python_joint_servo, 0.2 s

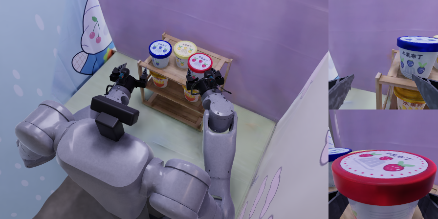R joints -82 -67 80 -117 25 36 16, 513 -59 341, 80 59 -14, 60 -80 0, 75. L joints 97 -56 -60 -141 -35 27 63, 426 177 325, 97 19 -14, 19 -98 1, 82. Camera -184 -242 1107, 51 24 -83, 43 -90 0
right.servo_j([-1.428, -1.174, 1.391, -2.040, 0.428, 0.627, 0.287])
right.gripper.move(0.075)
left.servo_j([1.691, -0.983, -1.048, -2.455, -0.609, 0.475, 1.104])
left.gripper.move(0.082)

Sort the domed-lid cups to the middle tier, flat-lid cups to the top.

right.servo_j([-1.399, -1.180, 1.379, -1.988, 0.423, 0.607, 0.292])
right.gripper.move(0.071)
left.gripper.move(0.083)
